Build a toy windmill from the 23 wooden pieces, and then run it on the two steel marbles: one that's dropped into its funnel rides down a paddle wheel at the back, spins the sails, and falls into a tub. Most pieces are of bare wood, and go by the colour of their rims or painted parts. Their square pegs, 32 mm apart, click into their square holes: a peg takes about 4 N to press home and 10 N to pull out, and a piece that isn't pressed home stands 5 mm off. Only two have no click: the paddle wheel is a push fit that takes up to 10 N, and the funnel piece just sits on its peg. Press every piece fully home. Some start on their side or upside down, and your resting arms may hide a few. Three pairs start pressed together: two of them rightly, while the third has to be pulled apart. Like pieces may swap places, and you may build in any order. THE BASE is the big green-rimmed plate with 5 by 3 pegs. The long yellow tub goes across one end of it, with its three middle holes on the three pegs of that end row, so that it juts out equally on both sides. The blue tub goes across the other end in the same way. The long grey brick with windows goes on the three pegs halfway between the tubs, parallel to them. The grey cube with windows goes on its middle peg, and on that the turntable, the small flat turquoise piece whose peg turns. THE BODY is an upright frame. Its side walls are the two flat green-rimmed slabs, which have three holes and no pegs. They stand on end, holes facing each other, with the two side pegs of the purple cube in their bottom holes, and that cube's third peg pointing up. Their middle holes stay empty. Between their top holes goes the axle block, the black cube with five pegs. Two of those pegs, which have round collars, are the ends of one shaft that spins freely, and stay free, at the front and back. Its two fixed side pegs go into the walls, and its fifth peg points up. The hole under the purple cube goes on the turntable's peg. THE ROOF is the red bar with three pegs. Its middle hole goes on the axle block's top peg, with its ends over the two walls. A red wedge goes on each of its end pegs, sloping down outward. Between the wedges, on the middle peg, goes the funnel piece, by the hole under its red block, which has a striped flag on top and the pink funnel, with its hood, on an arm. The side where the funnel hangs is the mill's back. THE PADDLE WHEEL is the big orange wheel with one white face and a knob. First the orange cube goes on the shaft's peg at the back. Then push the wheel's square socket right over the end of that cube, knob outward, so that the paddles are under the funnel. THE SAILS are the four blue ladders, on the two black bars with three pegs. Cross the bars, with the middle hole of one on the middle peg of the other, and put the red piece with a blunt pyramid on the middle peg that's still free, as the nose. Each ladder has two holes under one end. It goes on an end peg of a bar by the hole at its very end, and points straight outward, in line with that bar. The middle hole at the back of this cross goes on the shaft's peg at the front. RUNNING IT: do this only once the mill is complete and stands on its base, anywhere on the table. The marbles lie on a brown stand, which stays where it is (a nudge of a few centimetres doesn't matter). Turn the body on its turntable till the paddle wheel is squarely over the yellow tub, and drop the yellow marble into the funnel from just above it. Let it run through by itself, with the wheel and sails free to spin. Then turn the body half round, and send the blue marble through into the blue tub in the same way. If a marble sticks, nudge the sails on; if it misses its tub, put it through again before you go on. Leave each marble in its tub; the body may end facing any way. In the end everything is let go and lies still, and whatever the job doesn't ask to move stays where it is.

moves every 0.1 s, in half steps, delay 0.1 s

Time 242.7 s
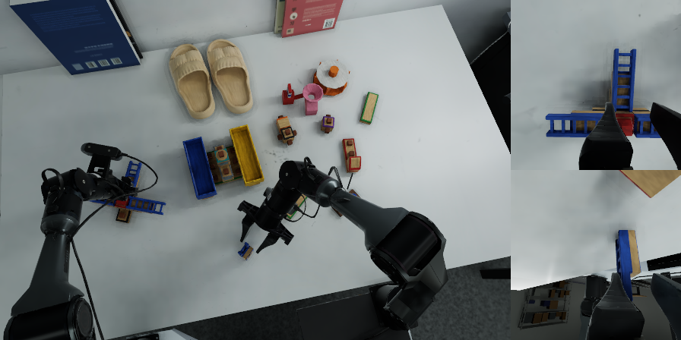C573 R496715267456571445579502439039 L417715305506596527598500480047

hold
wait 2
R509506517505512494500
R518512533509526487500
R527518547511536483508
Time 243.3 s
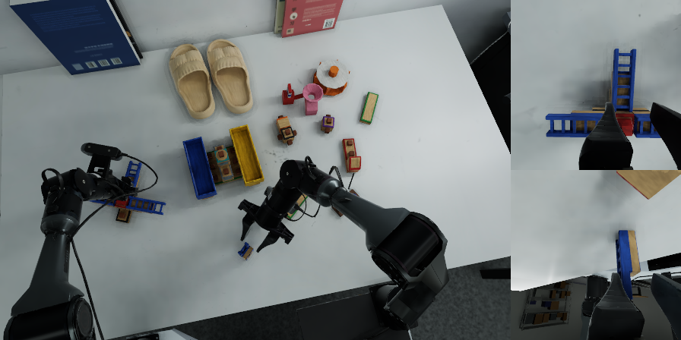C573 R497715269456572447578501437039 L417715305506596527598500480047

R531524551511542480508
R533524553511542483507
R534522551511544483500
R534520548511540485505
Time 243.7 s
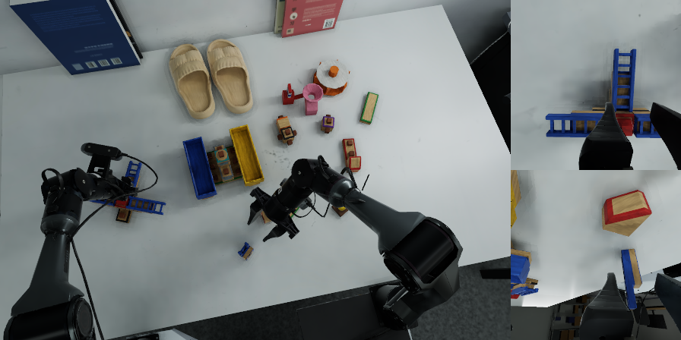C573 R501717277453579461562499422049 L417715305506596527598500480047

R531518543509536487500
R527516536507530490500
R516512523505520494500
R513510518505516494500
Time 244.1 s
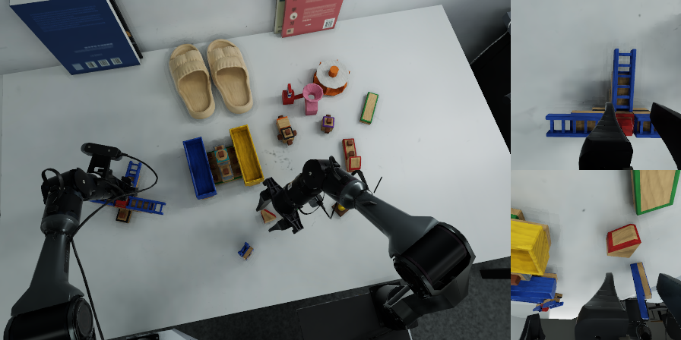C573 R506718284452584474547499412053 L417715305506596527598500480047

R515510516504514496500
R516510515504516496500
R516512515504516496500
R515510516504514496500
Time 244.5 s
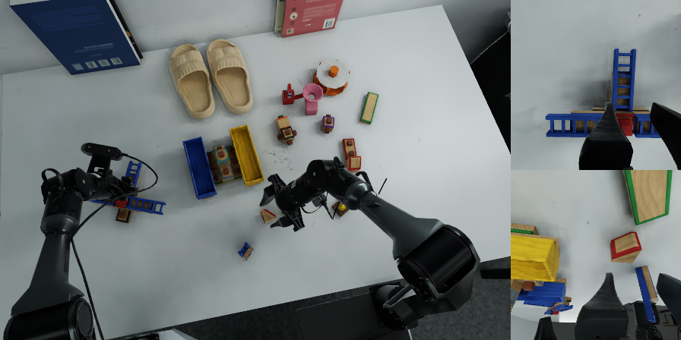C573 R508718286452585479540500408053 L417715305506596527598500480047

R515510516504514496500
R513510515504512496500
R510510510504508496500
R507510504
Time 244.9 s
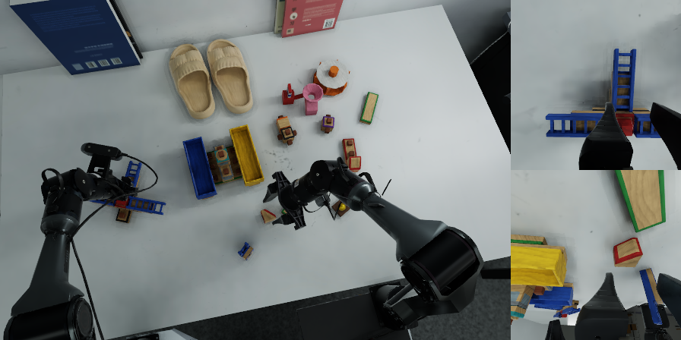C573 R509718288452586483534500406053 L417715305506596527598500480047

R504508501
R503508500
R503508500
R503508500
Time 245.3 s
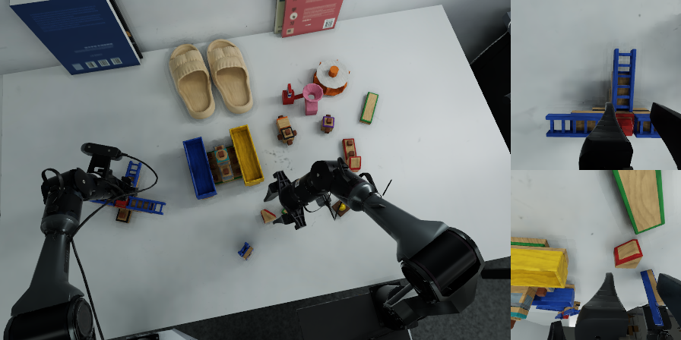C573 R510718288453587484533501406053 L417715305506596527598500480047

R503508500
R501504499
hold
hold
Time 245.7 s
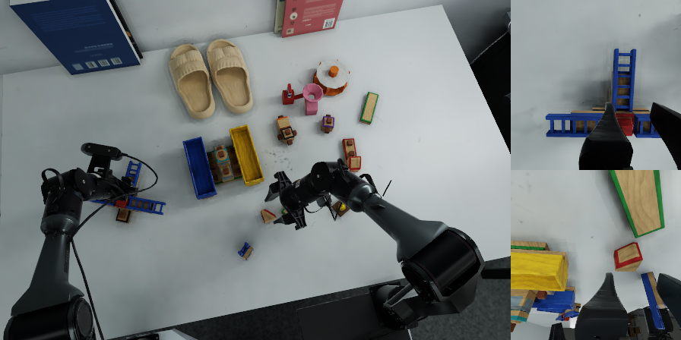C573 R510719289453587485532501405053 L417715305506596527598500480047

hold
R490522496
R481542491499498501500
R480552492
R481552491
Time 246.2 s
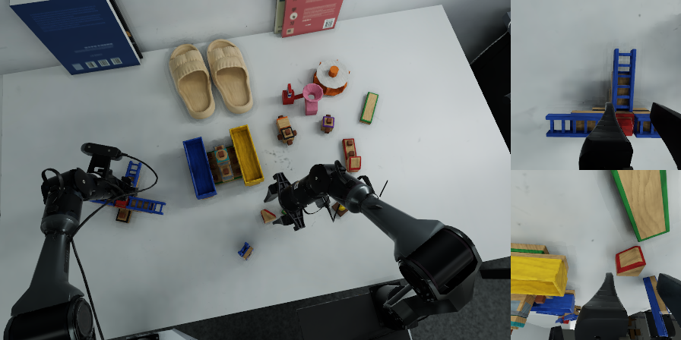C573 R510721289453587486532502405053 L417715305506596527598500480047

R483542492
R484536493
R488524495
R493516496
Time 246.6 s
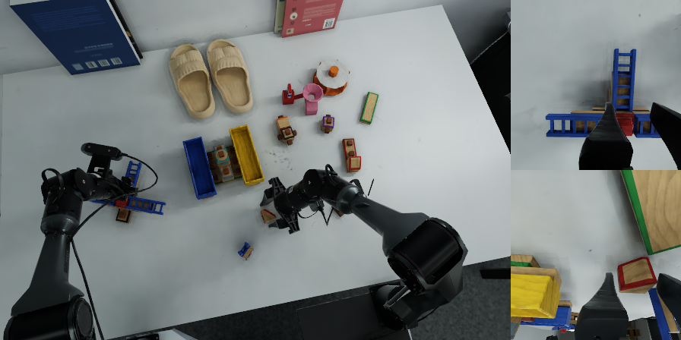C573 R507729288453587486533502406053 L417715305506596527598500480047

R496510499499500501464
R497508497497500500464
R497508497497500500479
R497508497497500500487
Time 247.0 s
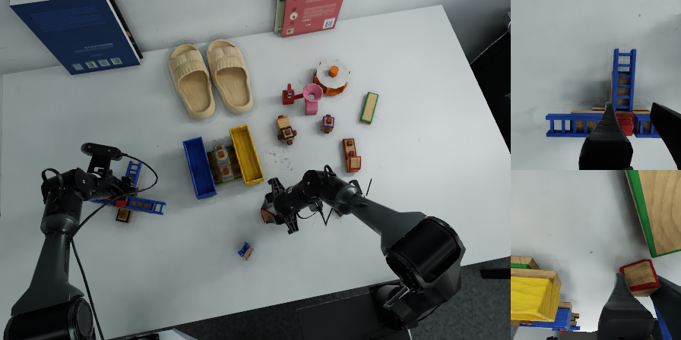C573 R507729288453587486533503406031 L417715305506596527598500480047

R497506497497500500488
R497506497497500500488
R499488499
R499468499
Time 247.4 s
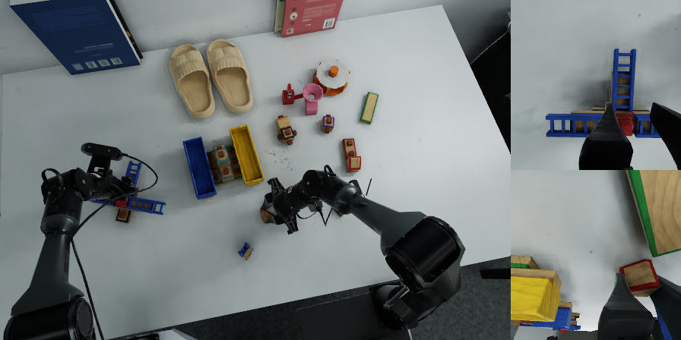C573 R507729288452587486533502405031 L417715305506596527598500480047

R501454499
R501440501
R502448504
R502464504
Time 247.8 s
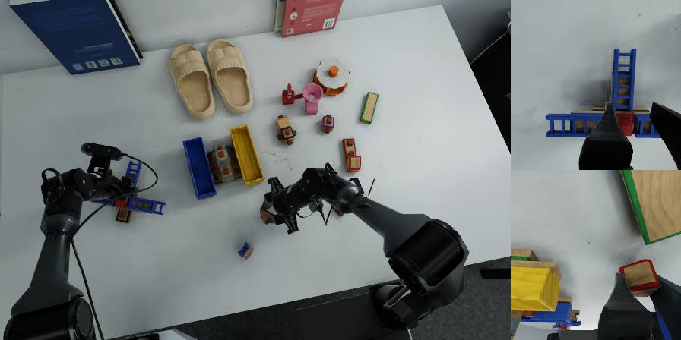C573 R506725287453587484532500405031 L417715305506596527598500480047

R501476501
R501480501
R500480503
R500480503
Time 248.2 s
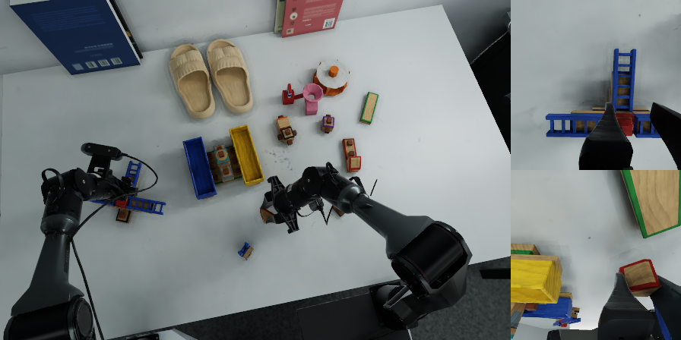C573 R507724287453587484532500405031 L417715305506596527598500480047

R500482503
R500488503
R500496503
hold
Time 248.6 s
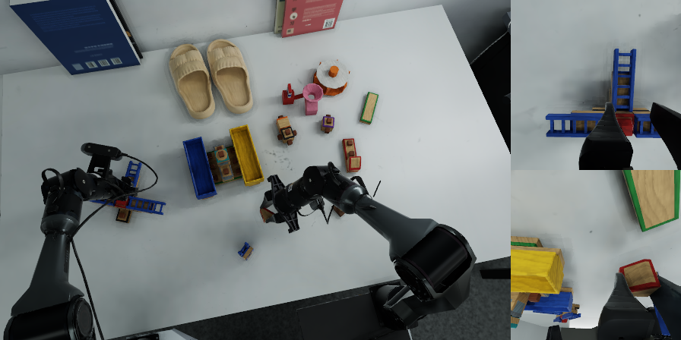C573 R506722287453587484533501406031 L417715305506596527598500480047

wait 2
R525494485504502501490
R550490467507504501490
R566490455507506501490
R565498465519504504490
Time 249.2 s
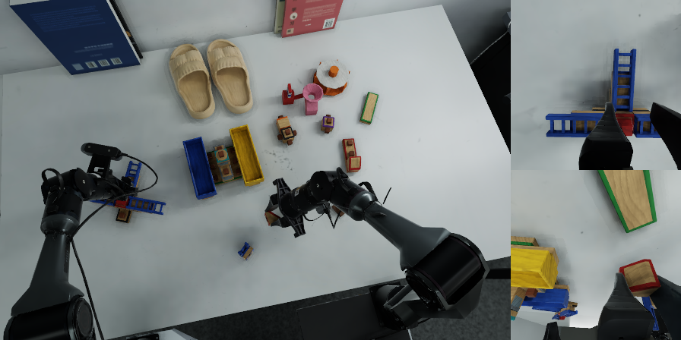C573 R509720285452587486533502406031 L417715305506596527598500480047

R562500478531504507490
R550504500541500508490
R539504517546500507490
R527504536550498503490
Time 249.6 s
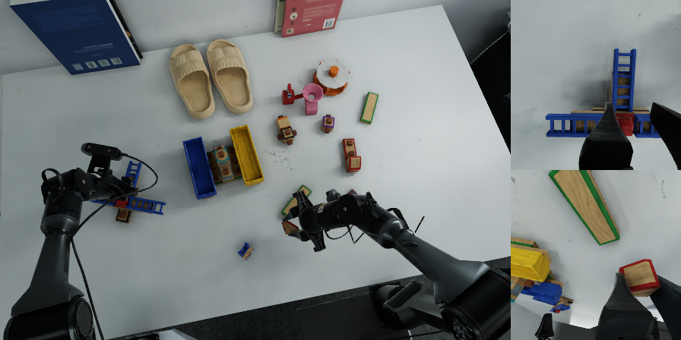C573 R521718279449586500533519407031 L417715305506596527598500480047

R520502546550496500490
R517500555551496495490
R515500558551494493490
R516498562549496488490
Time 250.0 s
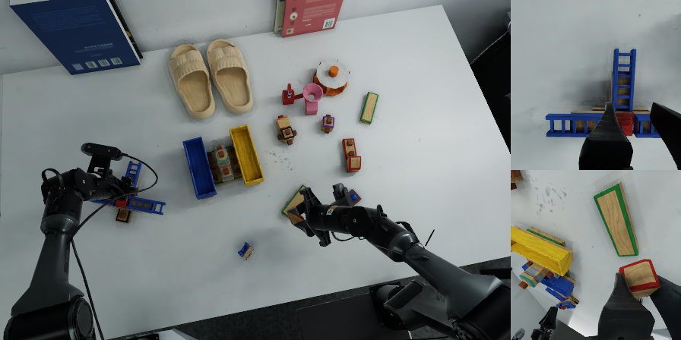C573 R524718287449583522535543417031 L417715305506596527598500480047

R518498563548496484490
R522498564546498480490
R525498564544498476490
R528502564543498472490
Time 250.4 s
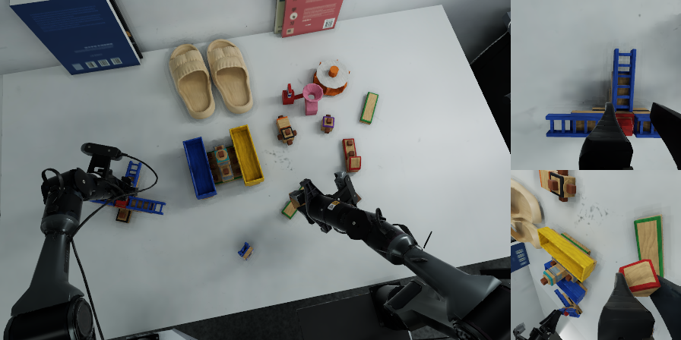C573 R525715297453578542541561432031 L417715305506596527598500480047

R529504563541498467490
R532502563540498463490
R532500563538500462490
R533496561535504462490
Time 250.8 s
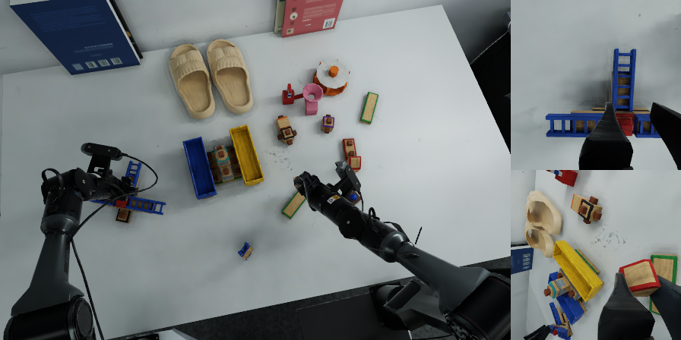C573 R528715306462573556551567447031 L417715305506596527598500480047

R533494561535504459490
R535496557532504456490
R536496555530504454490
R537498551525504452490
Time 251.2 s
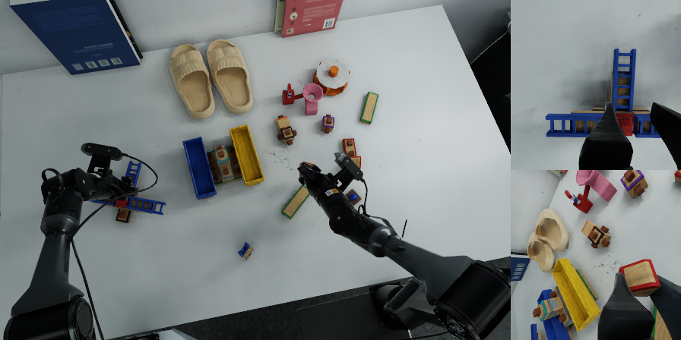C573 R533714316478567571566564460031 L417715305506596527598500480047

R537498545524506451490
R538502541522506450490
R537504537518508448490
R536506531515508449490
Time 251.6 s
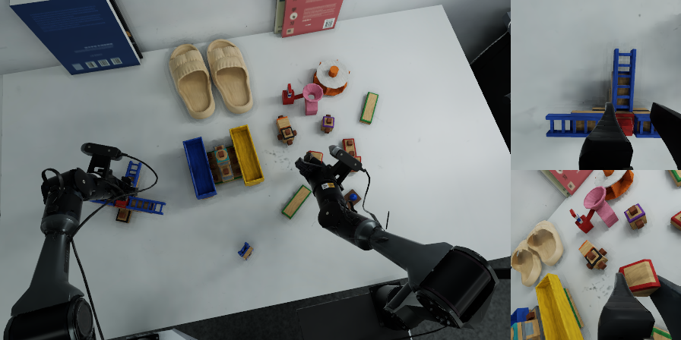C573 R538714323495561579580550466031 L417715305506596527598500480047

R536508528514508447490
R535514524509508446490
R532518522508508445490
R529530516504508446490
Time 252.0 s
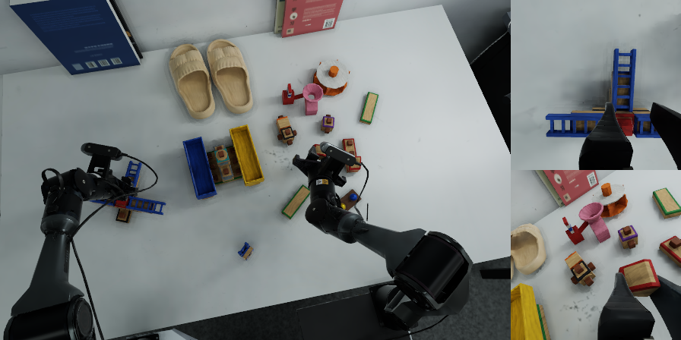C573 R541715327510555583589533467031 L417715305506596527598500480047

R527538512500508450490
R521530506500506465490
R519528504499504475490
R514526502499504480490
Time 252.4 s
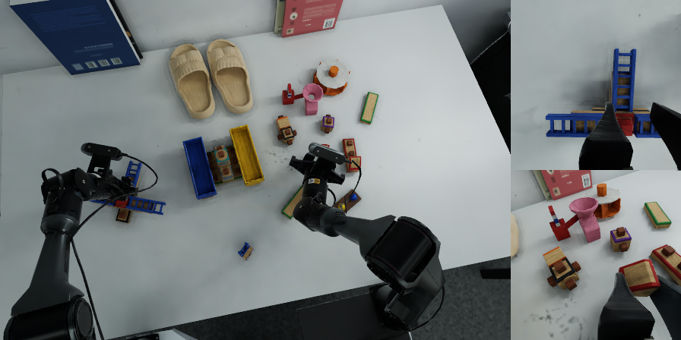C573 R544721330525551582593510466031 L417715305506596527598500480047

R511528502501504482490
R510524501499502483490
R511518500501502484490
R510516501502502489490
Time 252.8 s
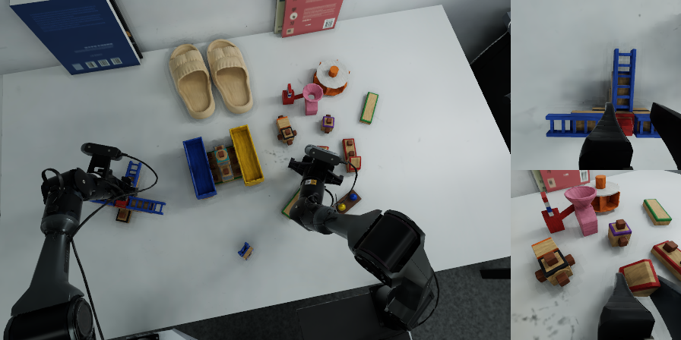C573 R545726330529550581594503465031 L417715305506596527598500480047

R510514501503502491490
R507516501503502494490
R507514501503502494490
R506508503504502493490
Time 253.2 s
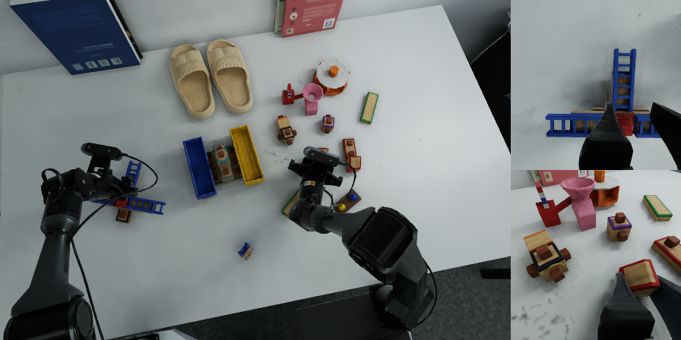C573 R545729330530551581593501464031 L417715305506596527598500480047

R506500503504500493490
R506498503504500493490
R506498500503500494490
R506498500503500494490
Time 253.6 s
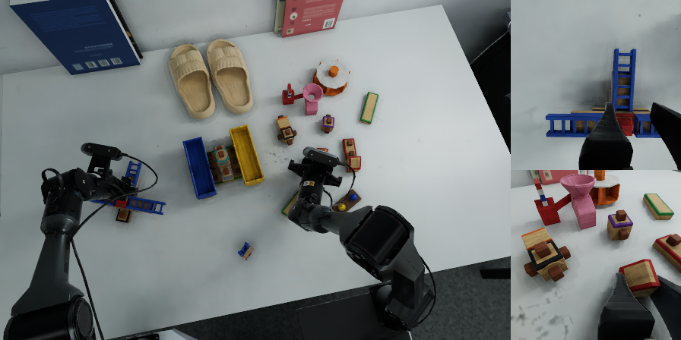C573 R545729330531550581593501464031 L417715305506596527598500480047

R506498500
R504500498
hold
hold
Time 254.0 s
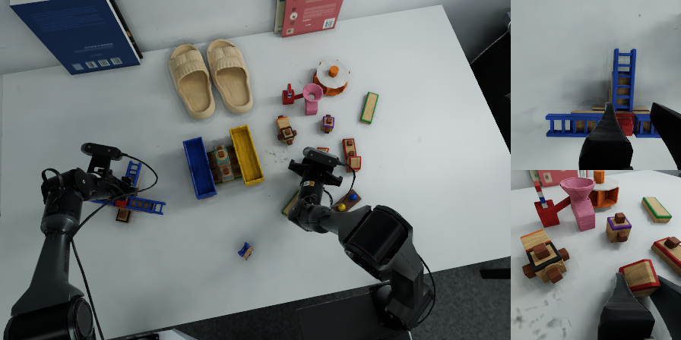C573 R546729330532548582593499464031 L417715305506596527598500480047

hold
hold
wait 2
R501502499500500500518
R500500500500500500518
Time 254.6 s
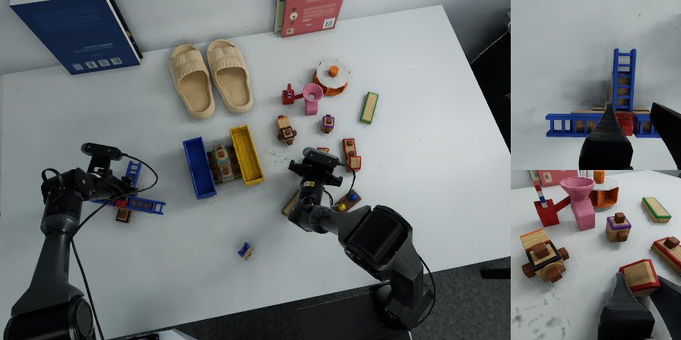C573 R546729330532548582593499464031 L417715305506596527598500480047

R500500500500500500511
hold
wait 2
R491466475
R481430447
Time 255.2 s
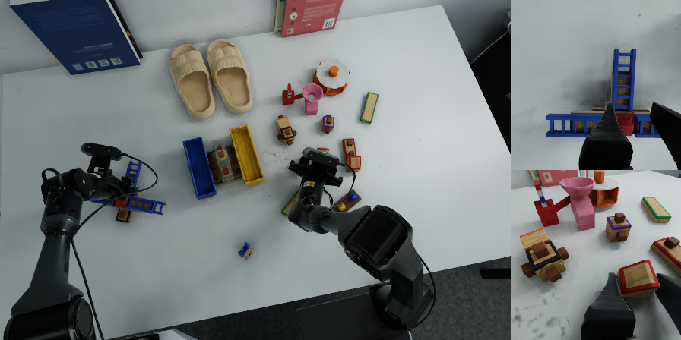C573 R546729330531548582594499465047 L417715305506596527598500480047

R484436455
R496462475
R505488491
R507496496
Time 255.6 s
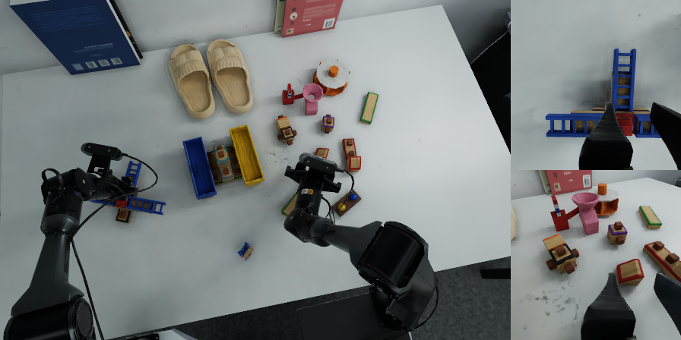C573 R542721324530548582594499466047 L417715305506596527598500480047

R506494497
R504494498
R501496499
hold
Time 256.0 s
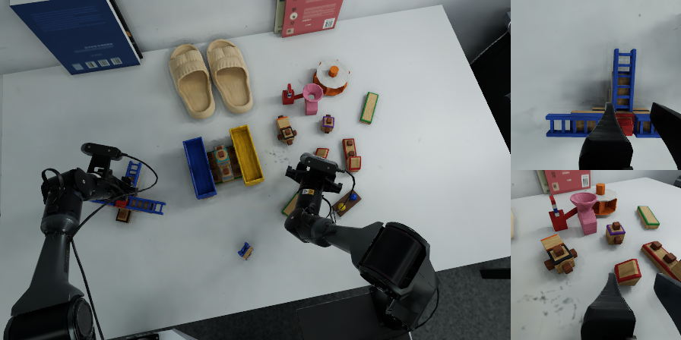C573 R543721324531548582594499465047 L417715305506596527598500480047

hold
hold
hold
R475488515500492508500
R452476531499482516500
